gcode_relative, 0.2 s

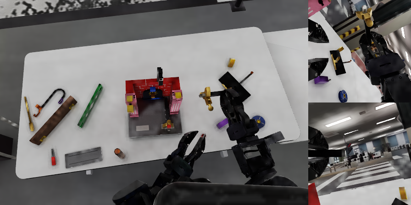R 382 -240 243, 100 7 -2, -4 26 -96, 14. L 272 -125 155, 68 -72 -11, -69 -58 -44, 30. Camera 141 58 925, 35 -7 -93, -19 -98 0

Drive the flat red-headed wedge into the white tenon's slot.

T1 G91 G1 X0.0 Y0.0 Z0.0 A0.0 B0.0 C0.0 S0.0
T2 G91 G1 X-2.9 Y-6.4 Z-25.8 A-3.0 B6.8 C2.3 S30.6
